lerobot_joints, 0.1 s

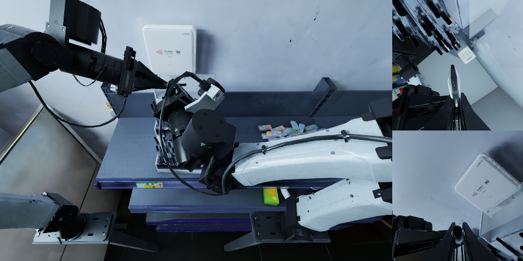R joints 73 86 44 62 58 35, 245 10 331, 96 23 18, 28 -56 -78, 9. L joints -26 78 77 -41 48 -107, 257 44 324, 12 -89 -44, 79 -18 58, 8. Camera -78 -39 576, 61 0 -79, -1 -100 0
{"right_j1.pos": 73.3, "right_j2.pos": 86.1, "right_j3.pos": 44.2, "right_j4.pos": 61.9, "right_j5.pos": 58.3, "right_j6.pos": 35.4, "right_grip.pos": 9, "left_j1.pos": -26.5, "left_j2.pos": 77.5, "left_j3.pos": 77.1, "left_j4.pos": -40.7, "left_j5.pos": 47.8, "left_j6.pos": -106.5, "left_grip.pos": 8}

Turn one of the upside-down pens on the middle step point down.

{"right_j1.pos": 73.4, "right_j2.pos": 85.5, "right_j3.pos": 44.2, "right_j4.pos": 61.1, "right_j5.pos": 58.0, "right_j6.pos": 35.6, "right_grip.pos": 0, "left_j1.pos": -26.5, "left_j2.pos": 77.5, "left_j3.pos": 77.1, "left_j4.pos": -40.7, "left_j5.pos": 47.7, "left_j6.pos": -106.5, "left_grip.pos": 24}
